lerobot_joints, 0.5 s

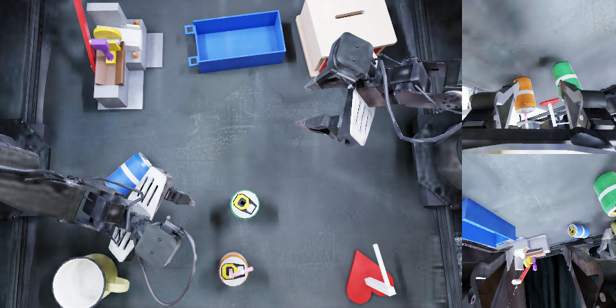R joints -16 -26 52 14 17 -5, 76 -127 168, 13 71 -70, -94 31 15, 63. L joints -17 -4 45 7 13 10, -108 94 94, -15 -57 -81, 85 -50 20, 60. Camera -108 3 744, 18 0 -98, -2 -100 0
{"right_j1.pos": -16.2, "right_j2.pos": -25.8, "right_j3.pos": 51.8, "right_j4.pos": 14.0, "right_j5.pos": 17.2, "right_j6.pos": -5.1, "right_grip.pos": 100, "left_j1.pos": -16.9, "left_j2.pos": -4.5, "left_j3.pos": 44.7, "left_j4.pos": 7.1, "left_j5.pos": 13.2, "left_j6.pos": 10.0, "left_grip.pos": 96}

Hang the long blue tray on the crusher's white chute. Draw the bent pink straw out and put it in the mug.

{"right_j1.pos": -31.3, "right_j2.pos": -15.5, "right_j3.pos": 44.1, "right_j4.pos": 46.0, "right_j5.pos": 24.6, "right_j6.pos": -50.6, "right_grip.pos": 78, "left_j1.pos": -26.5, "left_j2.pos": -2.2, "left_j3.pos": 33.5, "left_j4.pos": 30.2, "left_j5.pos": 20.2, "left_j6.pos": -32.2, "left_grip.pos": 60}
